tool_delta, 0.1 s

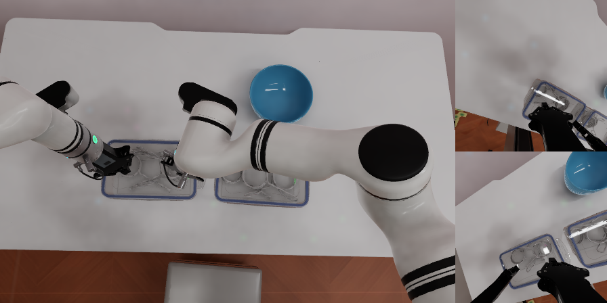R -74 751 152, -19 98 5, 91 20 -38, 0. L -195 768 159, 22 97 -6, 86 -17 49, 0. Camera 846, 3 97 25, 100 -3 0

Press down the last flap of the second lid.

R518531493494502473500
